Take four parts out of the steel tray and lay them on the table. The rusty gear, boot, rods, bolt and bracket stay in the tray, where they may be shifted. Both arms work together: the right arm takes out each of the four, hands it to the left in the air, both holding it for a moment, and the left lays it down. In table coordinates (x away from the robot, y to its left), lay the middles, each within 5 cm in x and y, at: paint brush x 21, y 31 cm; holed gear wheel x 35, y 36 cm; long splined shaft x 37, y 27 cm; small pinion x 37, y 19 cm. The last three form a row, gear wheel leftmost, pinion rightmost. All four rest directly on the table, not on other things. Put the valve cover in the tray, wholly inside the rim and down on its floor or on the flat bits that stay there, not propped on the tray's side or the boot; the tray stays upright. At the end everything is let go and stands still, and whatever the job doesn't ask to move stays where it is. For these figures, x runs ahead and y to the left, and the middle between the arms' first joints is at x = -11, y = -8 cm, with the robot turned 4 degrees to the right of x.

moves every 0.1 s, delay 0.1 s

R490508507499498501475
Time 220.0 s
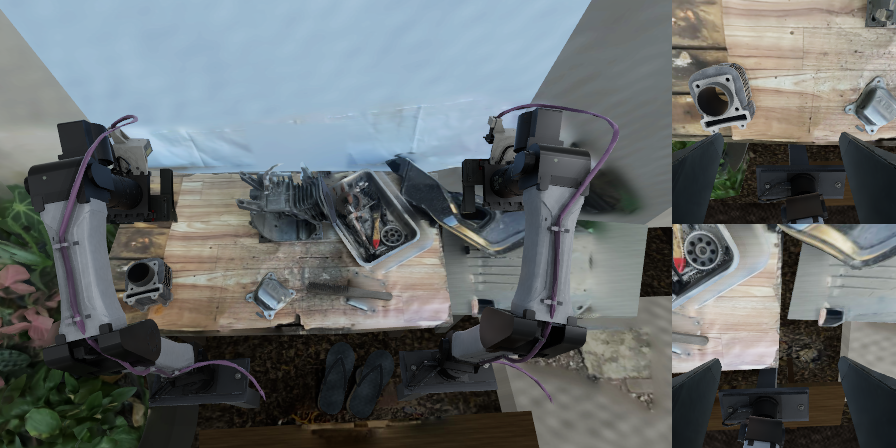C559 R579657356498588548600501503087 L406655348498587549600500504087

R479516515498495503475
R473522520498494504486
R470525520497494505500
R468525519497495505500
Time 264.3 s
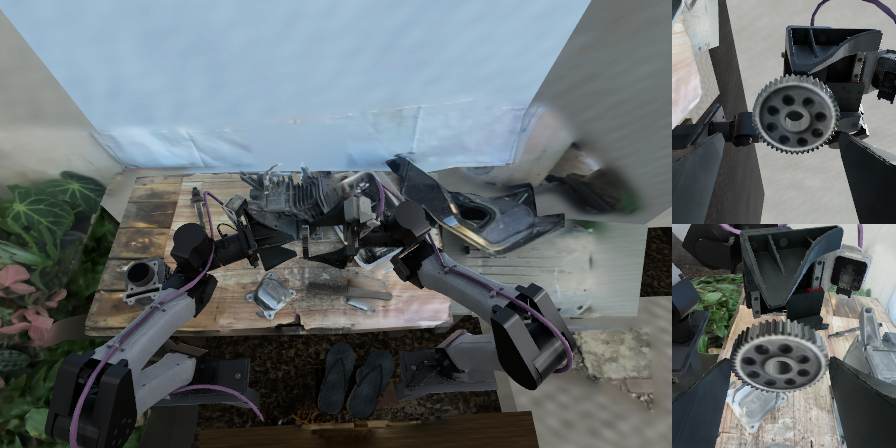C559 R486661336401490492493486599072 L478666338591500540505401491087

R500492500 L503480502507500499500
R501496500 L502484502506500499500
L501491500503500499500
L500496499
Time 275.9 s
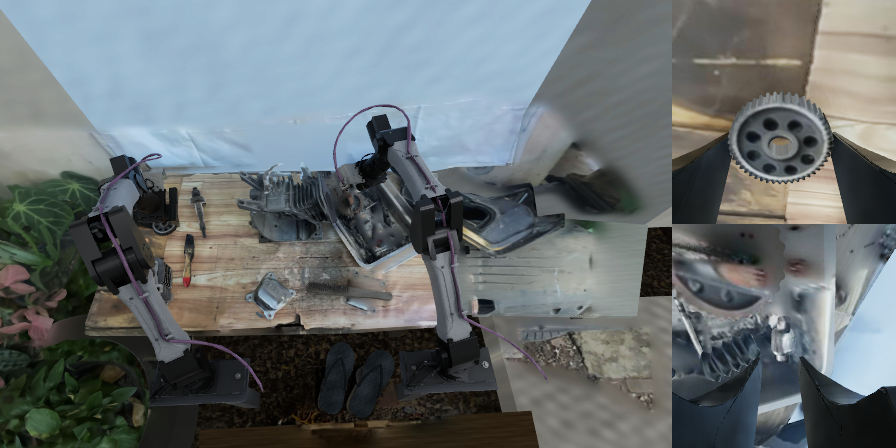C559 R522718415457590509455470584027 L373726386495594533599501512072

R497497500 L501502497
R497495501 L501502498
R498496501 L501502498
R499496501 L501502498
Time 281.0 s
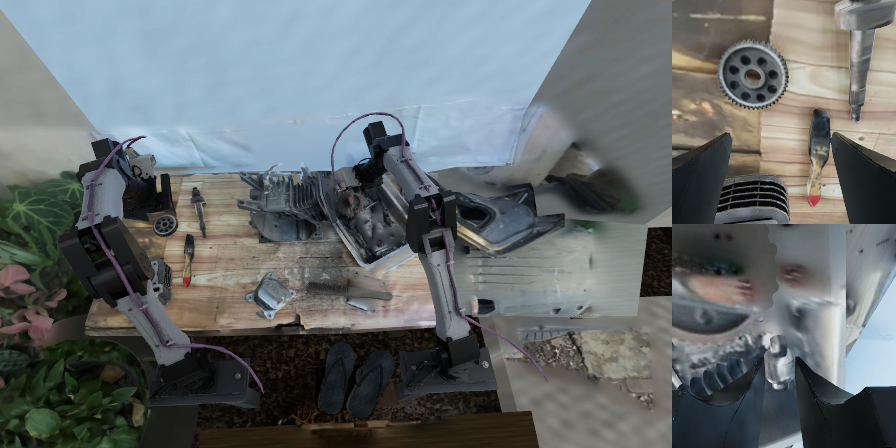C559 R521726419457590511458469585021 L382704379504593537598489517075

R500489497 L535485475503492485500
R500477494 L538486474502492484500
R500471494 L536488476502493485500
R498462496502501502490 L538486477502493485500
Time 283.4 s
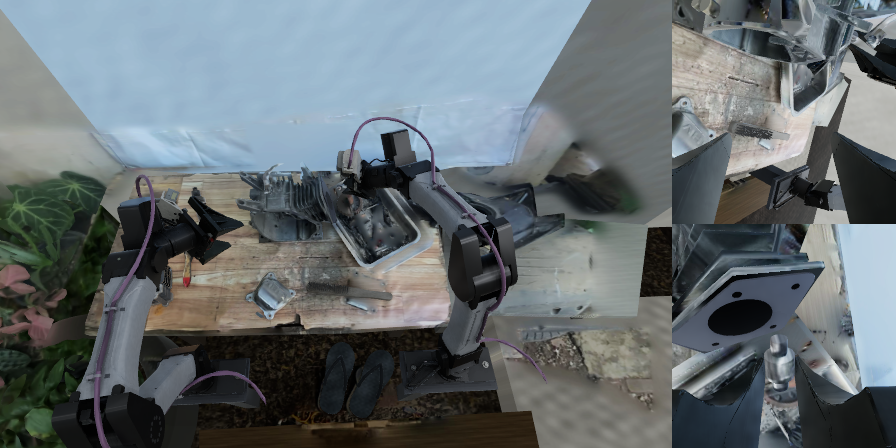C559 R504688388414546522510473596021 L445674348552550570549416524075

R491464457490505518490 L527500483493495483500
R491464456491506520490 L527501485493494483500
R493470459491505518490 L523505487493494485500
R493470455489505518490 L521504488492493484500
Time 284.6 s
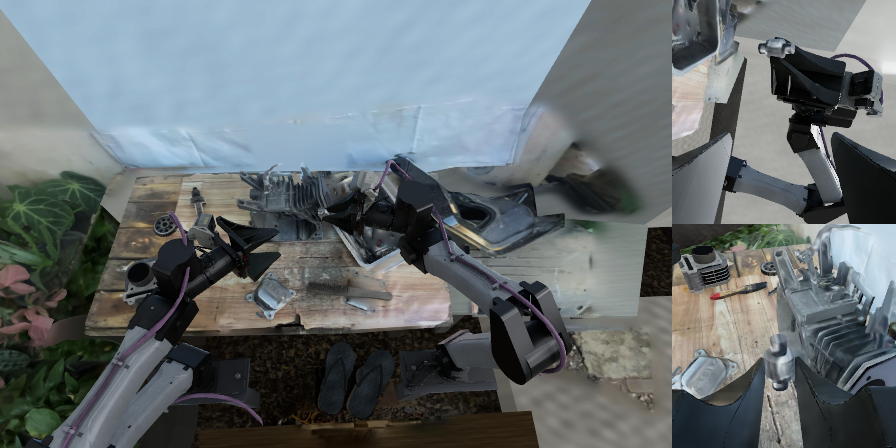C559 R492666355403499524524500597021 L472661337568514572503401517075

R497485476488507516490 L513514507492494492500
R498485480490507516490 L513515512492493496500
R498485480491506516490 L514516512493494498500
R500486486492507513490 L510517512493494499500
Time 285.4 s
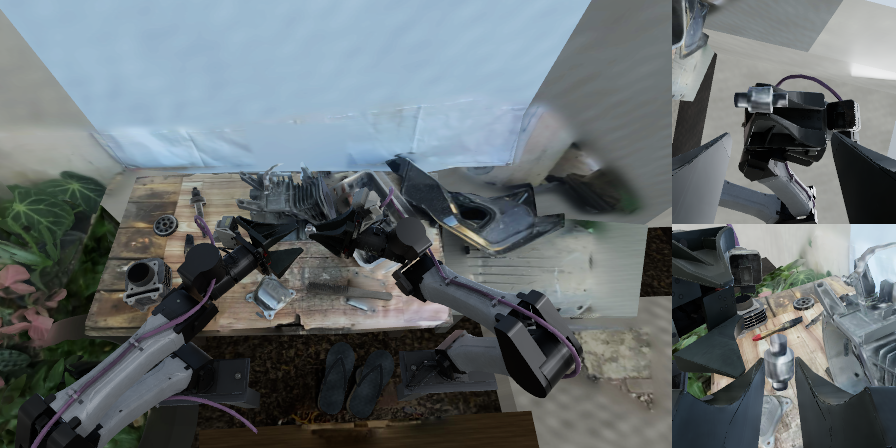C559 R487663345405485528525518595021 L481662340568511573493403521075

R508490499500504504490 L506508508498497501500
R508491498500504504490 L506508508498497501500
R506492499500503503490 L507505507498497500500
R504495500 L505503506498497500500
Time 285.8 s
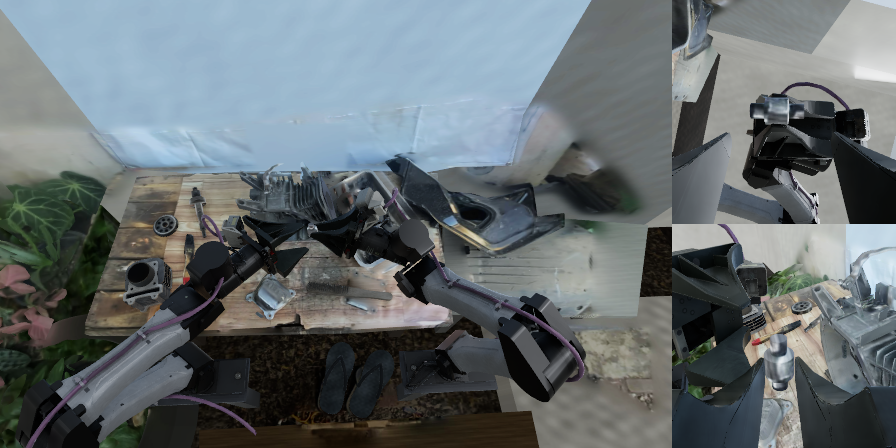C559 R489661345406482530527519594021 L483664341567512573494403522075

R502497501 L502501505499497500500
L500499505499497499500
L500498504
L500498504
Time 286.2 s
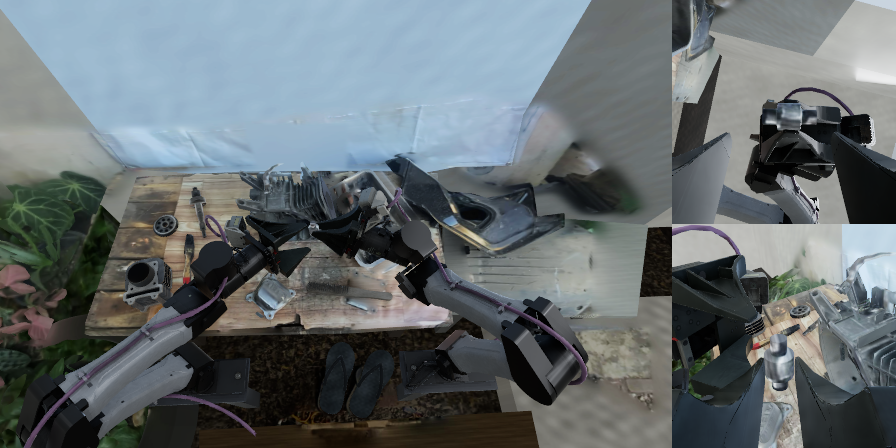C559 R489660345407482531528519594021 L484664341567513573494403523075

L500499504
L500499503
L500499502
hold
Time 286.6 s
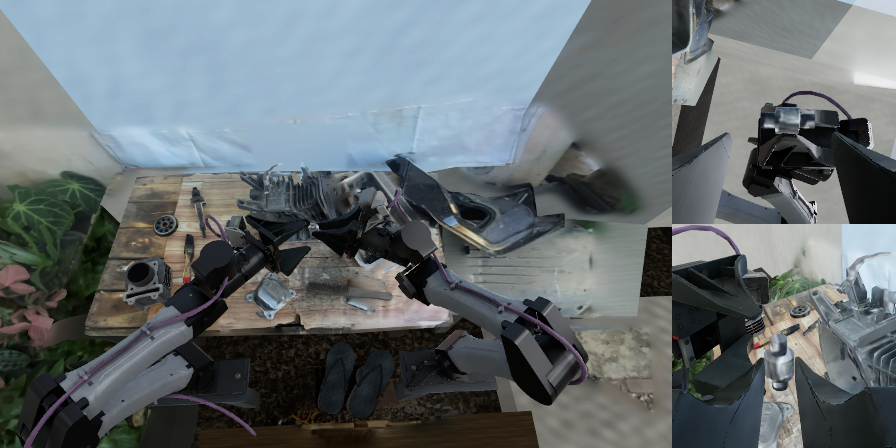C559 R489660345407482531528519594021 L484664342565513574493403523075

hold
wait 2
L500499499
L501497499
L505497501
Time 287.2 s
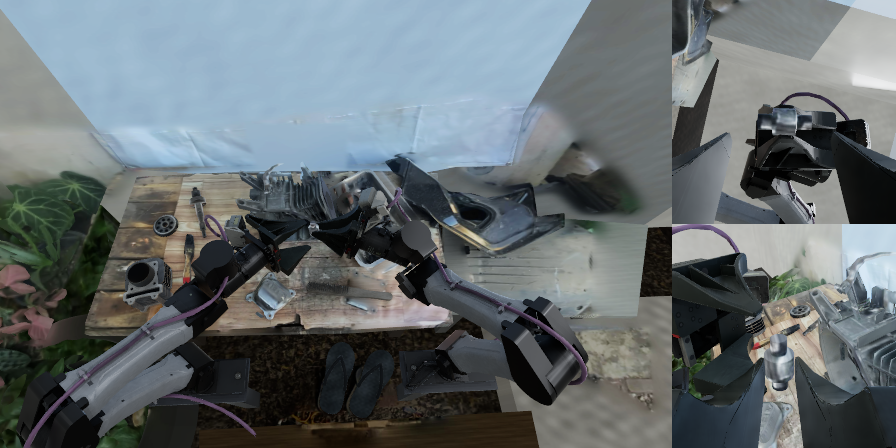C559 R489660345407482531528519594021 L484663342565512575492403523075

L508499504
L510502506
L510502506
L507500504
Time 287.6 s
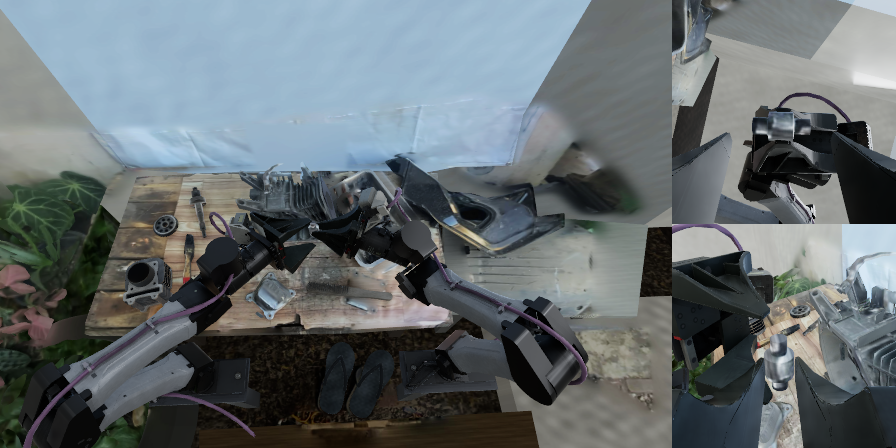C559 R489660345407482531528519594021 L487663344566513574493403523075

L505500504
L505500504
L505500504
L505501503
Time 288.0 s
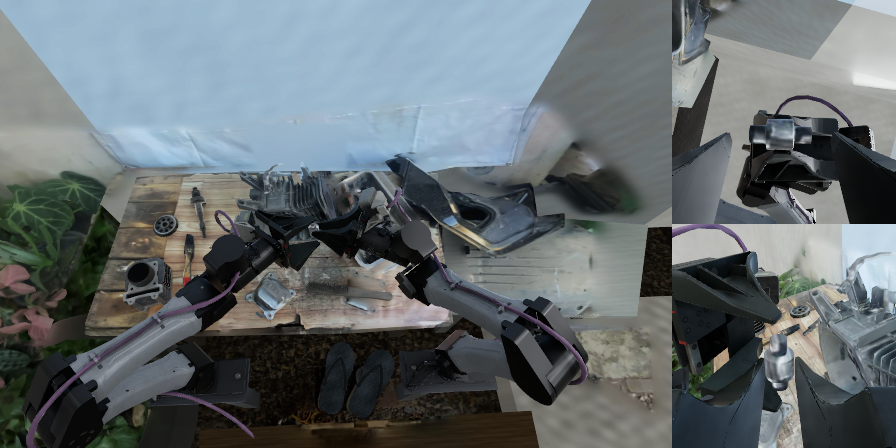C559 R489660345407482531528519594021 L489663345566513574493403523075

L504500503
L504500503
L503500503
L502500502
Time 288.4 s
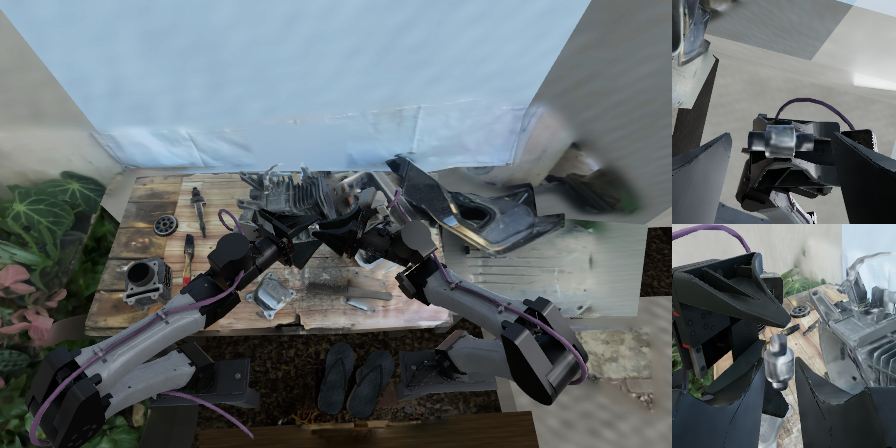C559 R489660345407482531528519594021 L491663346565513575493403523075

hold
hold
hold
L500500500501500500460
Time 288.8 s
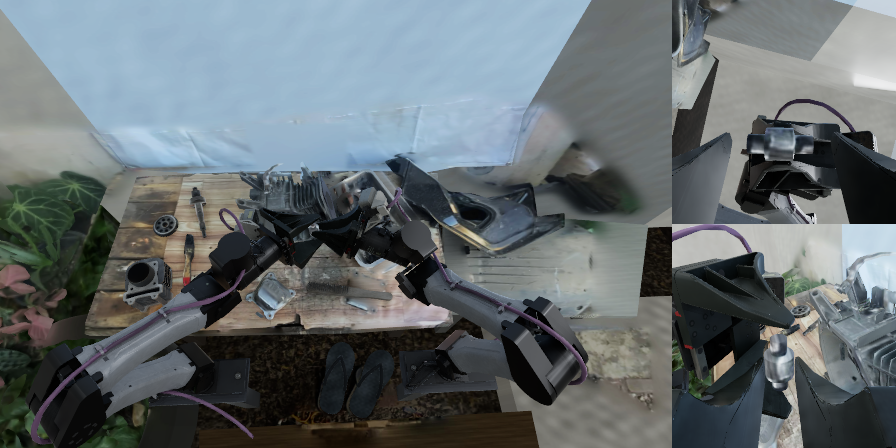C559 R489660345407482531528519594021 L491663346565513575493403523075

L500500500500500500460
L500501500500500501473
L499501500500500501487
L499501500500500500487
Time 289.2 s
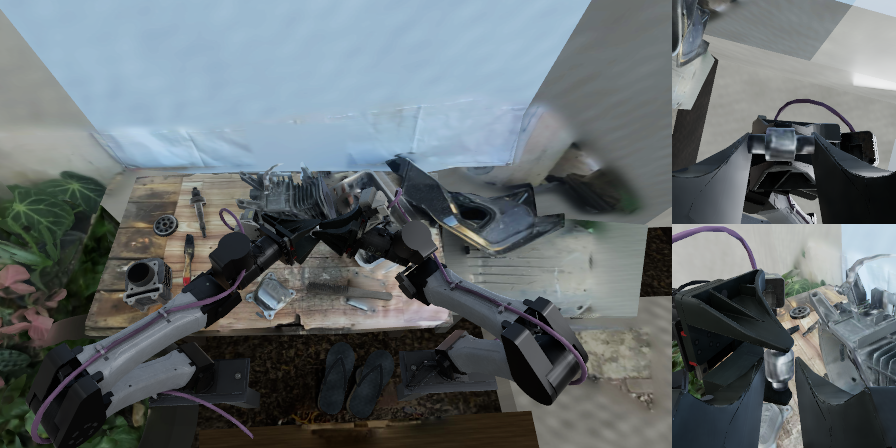C559 R489660345407481531528519594021 L491663346565513575493403523043

L499501500500500500487
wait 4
R500501500500500500518
R500501500500500500518
R500501500500500500514
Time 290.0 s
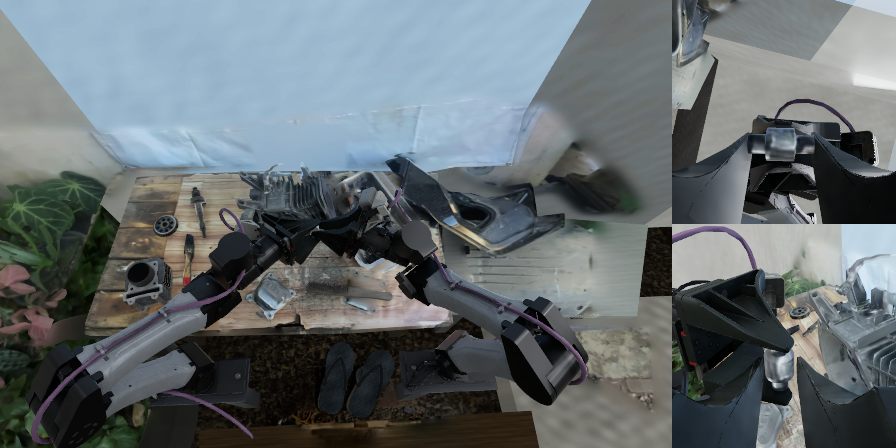C559 R489660345407481531528519594038 L491663346565513575493403523043

hold
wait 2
R503505498498500496500 L487507498499500505490
R506509496496501492500 L473514498499501510490
R509508494496501491500 L464515496500502512490
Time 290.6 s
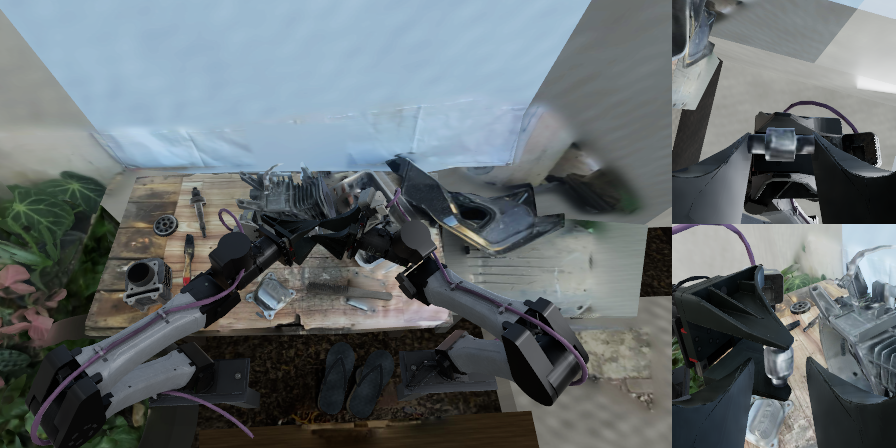C559 R490664344406489532529524593038 L487666347563519575497404526043

R498503497499501491537 L465518495501505515490
R487505501499501489537 L468527494500507518490
R482502505500501489521 L476525495500508516490
R479501508501502489500 L476521495501509516490
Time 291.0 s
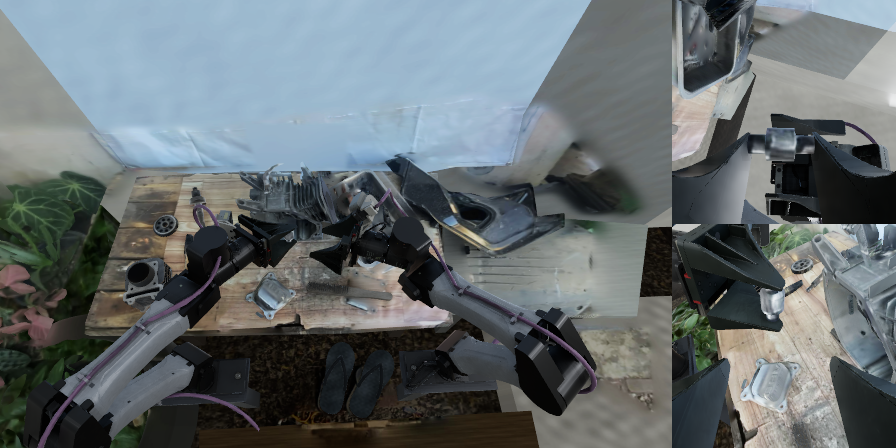C559 R488671341405505530531527591075 L474672347559532574512406531043

R478503510501503488500 L473520495501510517490
R480503510501504489500 L475513497502509515490
R481502510501504488500 L476506499505510515490
R481502510500504487500 L474506500504511516490
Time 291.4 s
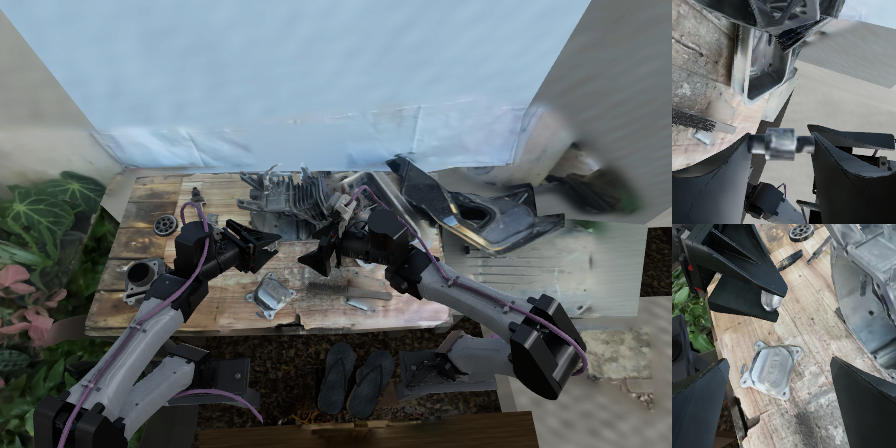C559 R482676341407521530535527590075 L463681346555547569529411537043

R481501510500504489500 L474508502503510515490
R481502509500504489500 L473510503503511516490
R481504508499504487500 L471511504503512516490
R481502508500503488500 L472509505503511515490
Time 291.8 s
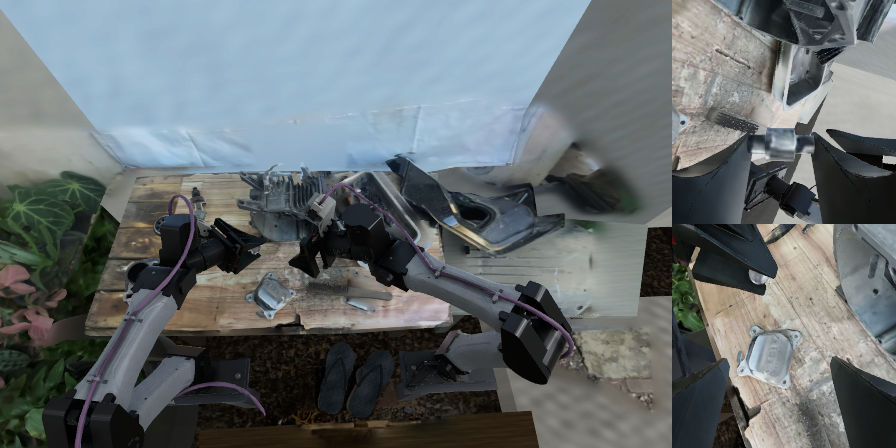C559 R477681340412538529540526588075 L452687347549559564544420540043

R481502508500503488500 L471510507502511516490
R482503507499503487500 L470511509502512517490
R482503506499503489500 L471510511502511516490
R482503506500503489500 L471511514501511516490
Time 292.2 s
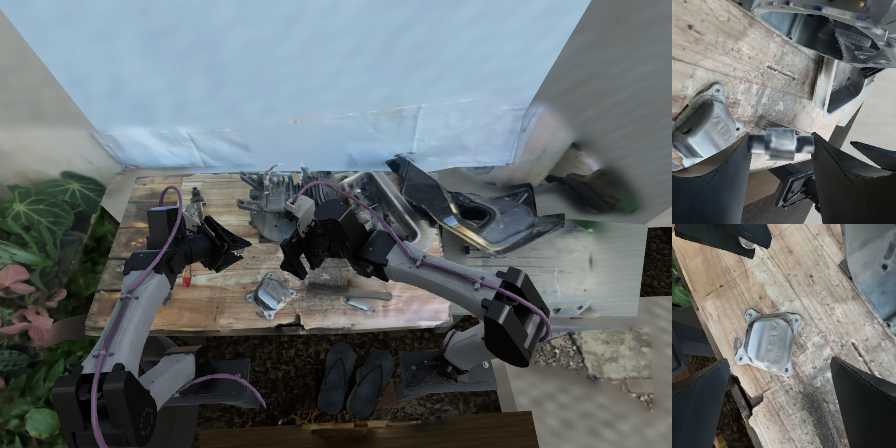C559 R472685340420553527545524586075 L442693348543570557559430541043

R482505505499503487500 L469512517500511517490
R483504505499503488500 L471512517500510516490
R483505505498504488500 L471514521500510518490
R484507504498504487500 L470516525499510519490
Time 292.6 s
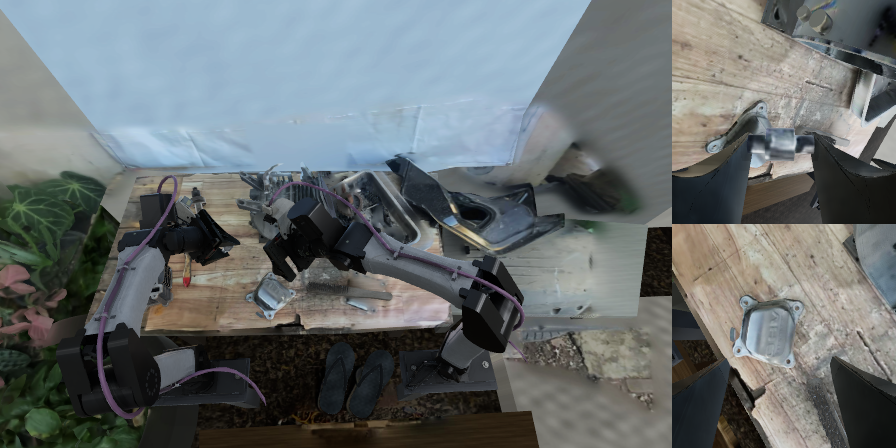C559 R468690339430567525549520585075 L433697353538578550571441538043

R484505504498504490500 L473514524499508517490
R484508502498504489500 L474516526498508518490
R485509501497504488500 L476517530498508518490
R485508501498504489500 L478516531498508517490
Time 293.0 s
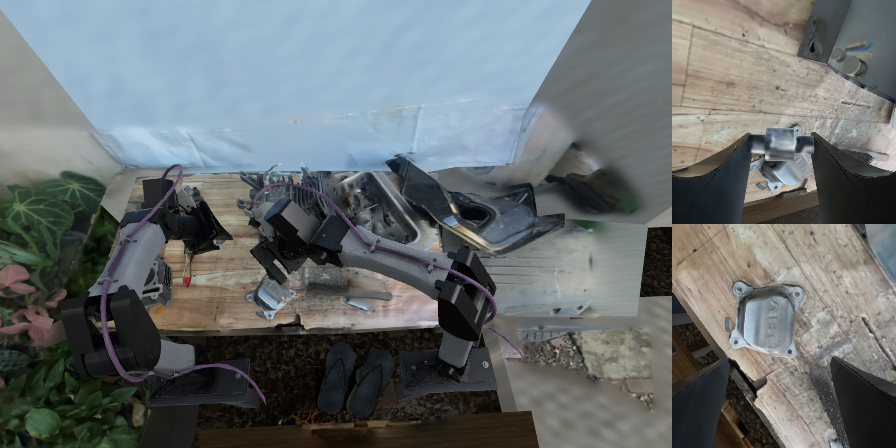C559 R465694337442579522554516583075 L425702362528585545583455534043

R485510501497504489500 L481518532497508517490
R487512501497504488500 L485518534497509518490
R486512501497504489500 L487518535498510517490
R487514499497504489500 L488519535497510518490
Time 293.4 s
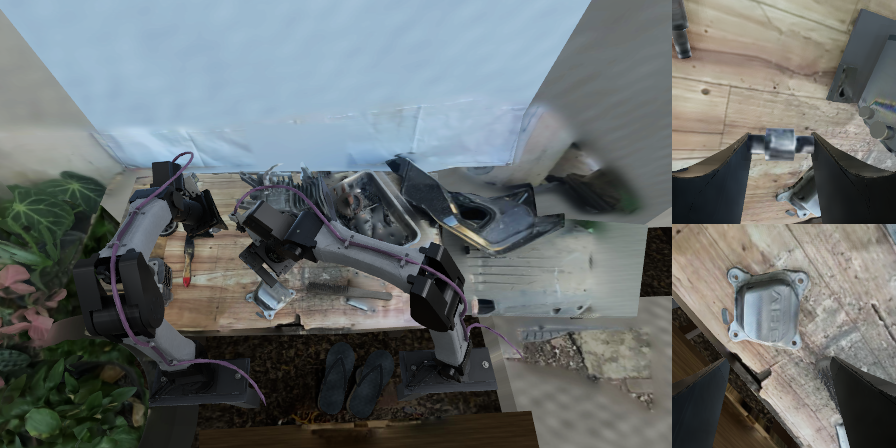C559 R462699336456588518557512581075 L420708373517590540591470529043

R487515498497504489500 L489519536497510518490
R487516498498504489500 L490519537498510518490
R488519497498504488500 L492522535498510517490
R489519497498504488500 L492522532497509515490
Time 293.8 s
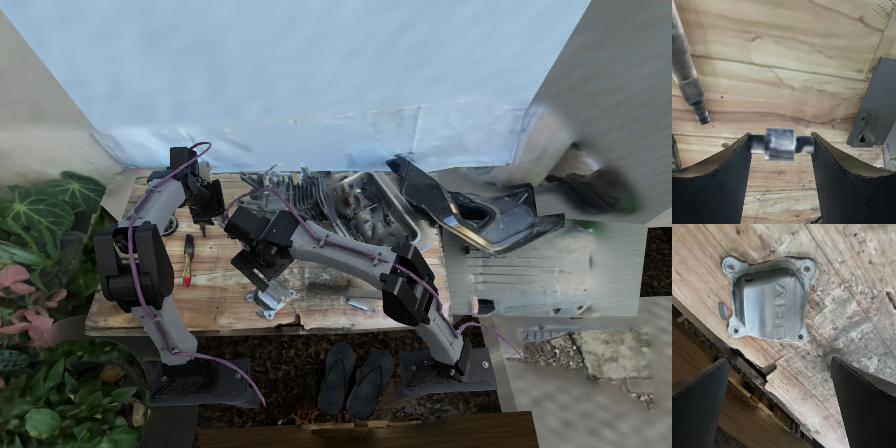C559 R461705333470594514561508579075 L418714385507593536597485520043

R490518498498504490500 L493521527497508514490
R491516500499503492500 L494517522498507512490
R493509502501502496500 L496511514498505509490
R492510503502502497500 L497510509499503506490
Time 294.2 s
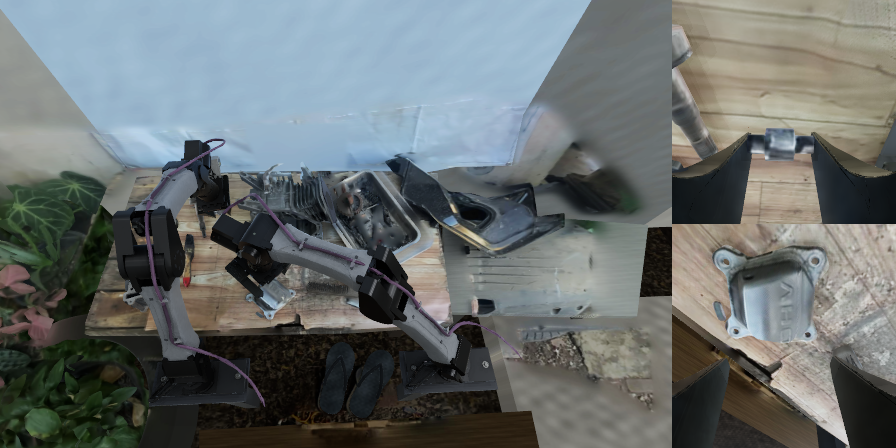C559 R459710332480597511563504577075 L416720393499594534599495515043

R492510502502502498500 L498511505499502505490
R492513502501501497500 L499513504499502504490
R494515501501501497500 L500514504499502503490
R494514502501501497500 L500514503498503503490
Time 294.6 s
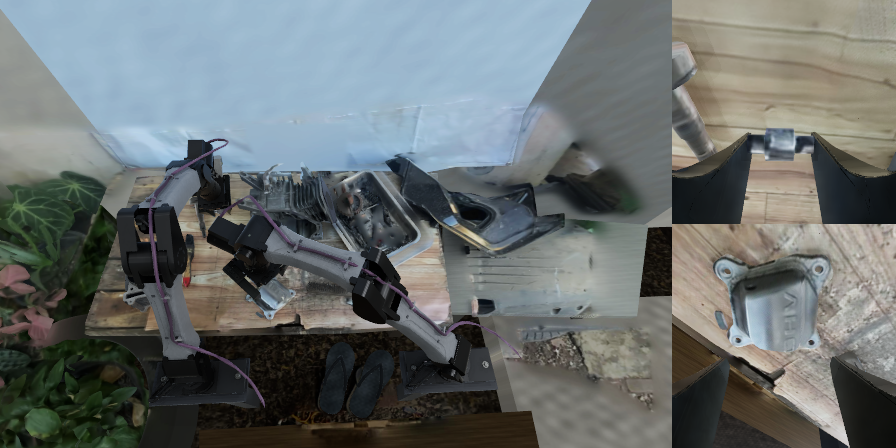C559 R458713332482598511564503577075 L416722394497594534599498514043

R494512502501501497500 L501514501498503503490
R493512502501501497500 L501514502498502503490
R494512501 L501514502498502502490
R495509501 L501513500498502502490
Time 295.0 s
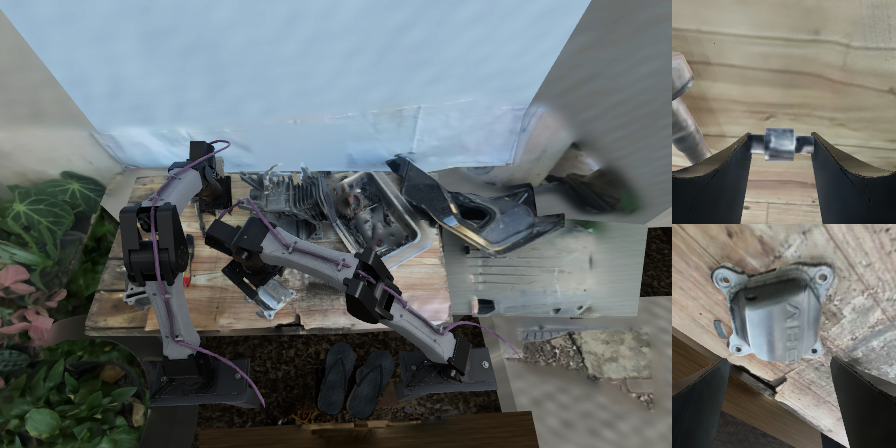C559 R456716332484598510564503577075 L416724395497594534599499513043

R497506501 L501510500498502502490
R497503501 L501507500
R498503501 L501507499
R497503501 L501507499
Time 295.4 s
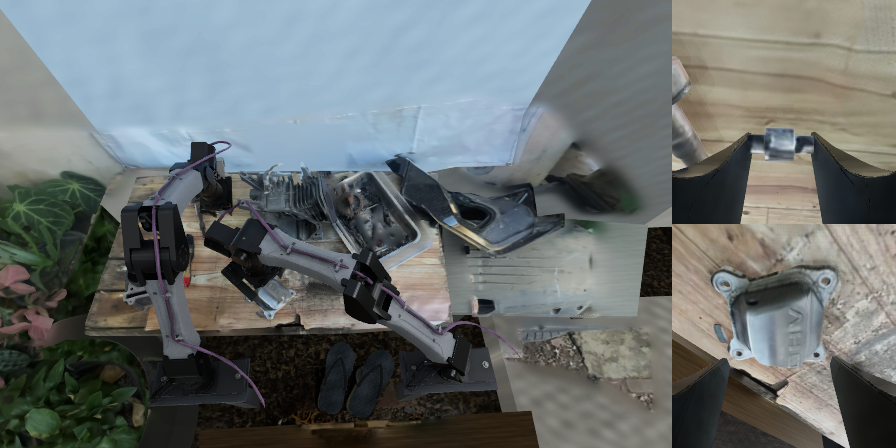C559 R456716332484598510564502576075 L415724395496594534599499513043

R497503501 L501507499
R498504501 L501506499
R500504501 L500503500
R501502501
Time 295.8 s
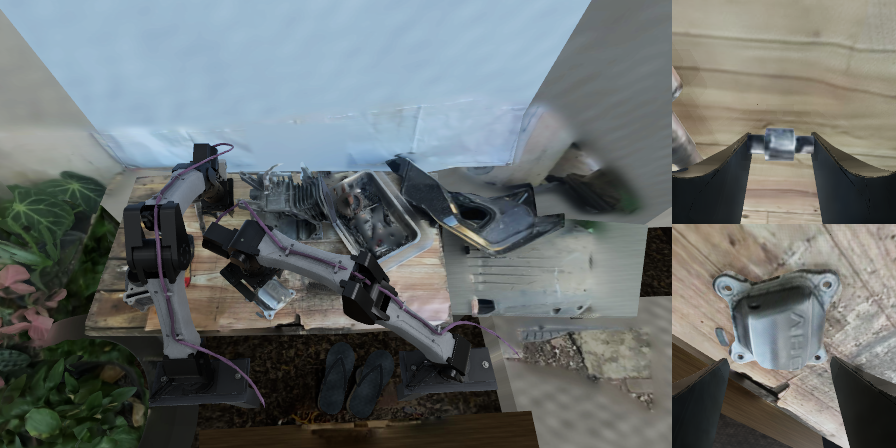C559 R455717332485598512564501576075 L416726395496594533599500512043

hold
hold
hold
hold
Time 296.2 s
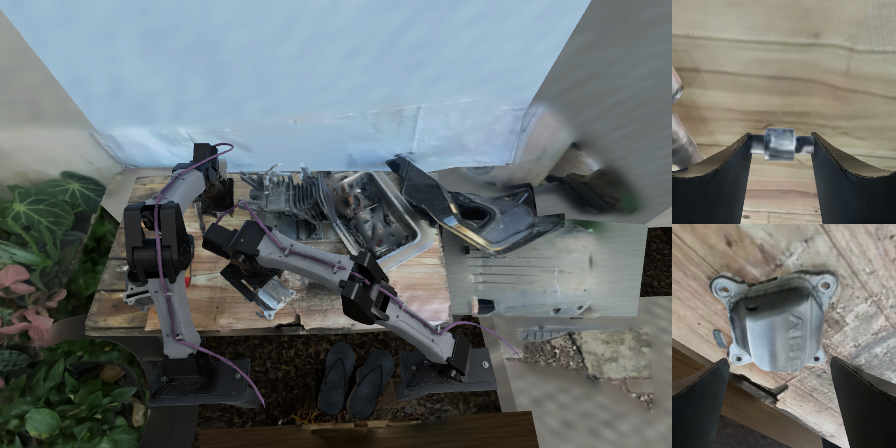C559 R456717332485598512565500576075 L416726395496594533599501511043

R500506499 L500500500500500500517
R500513497 L500500500500500500517
R502519496 L500501500500500500513
R505519495
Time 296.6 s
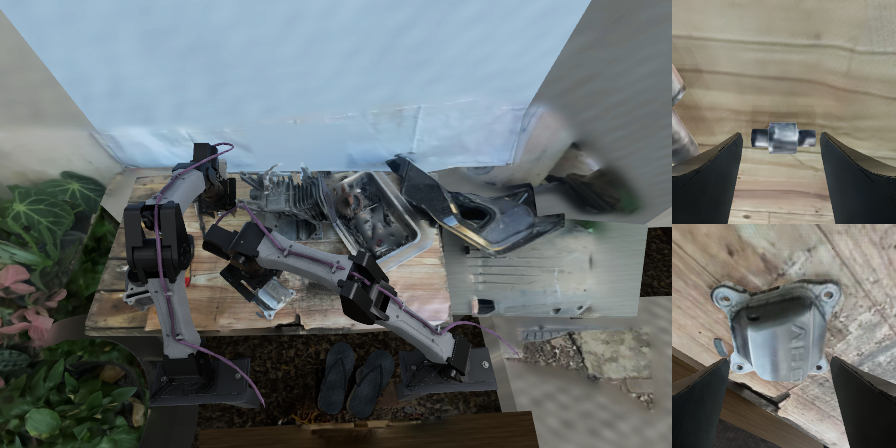C559 R455722332485598512565500576075 L416726395495594533599501511059

R503511497 L501488499
R502504498 L501476499
R501500498 L501462502
R502497498 L501452505503500500500
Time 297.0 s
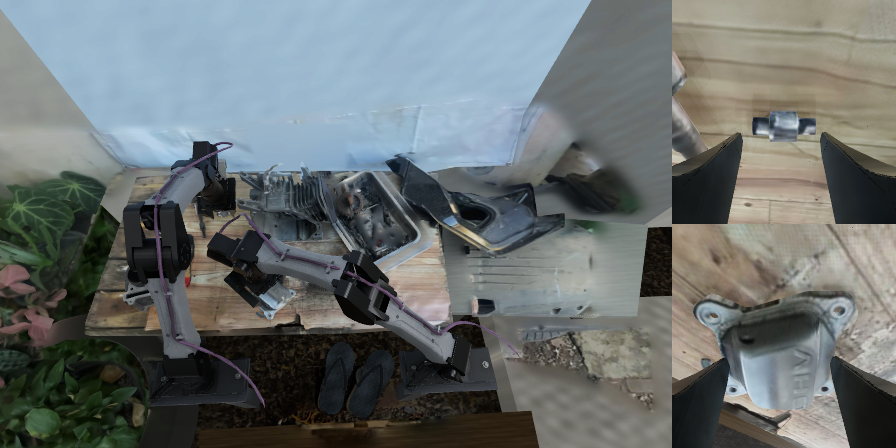C559 R456728332487599511565500576075 L416722393495596529599501511059

R501496499 L500446506505500500500
R501495498 L500458507506500500500
R501495498 L500472505506500499500
R502495498 L500480502504500499500
